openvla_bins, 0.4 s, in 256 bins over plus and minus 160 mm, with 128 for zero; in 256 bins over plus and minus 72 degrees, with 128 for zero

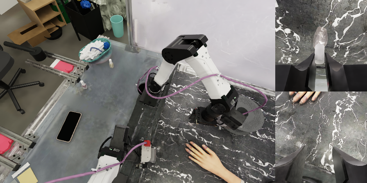R 71 283 642, 94 23 26, -7 86 -51, 46. L 277 143 745, 0 48 87, -23 85 -47, 15. Camera 778, -1 -50 -87

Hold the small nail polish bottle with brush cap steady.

133 132 147 134 141 122 133 113 118 84 129 133 139 0
